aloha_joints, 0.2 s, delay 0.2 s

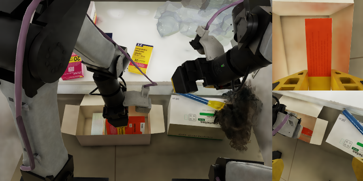R joints -5 68 50 -58 -26 -19, 229 -126 280, 24 42 -88, 35 -88 -33, 88. L joints -20 110 48 -33 15 68, 226 54 102, -17 -22 -96, -98 -4 19, 26. Camera -89 3 711, 57 2 -82, 2 -100 -1
[-0.342, 1.916, 0.836, -0.584, 0.264, 1.180, 0.27, -0.079, 1.192, 0.865, -1.017, -0.454, -0.336, 0.94]

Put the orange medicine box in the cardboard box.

[-0.345, 1.962, 0.794, -0.488, 0.288, 1.182, 0.24, -0.079, 1.192, 0.865, -1.017, -0.454, -0.336, 0.94]
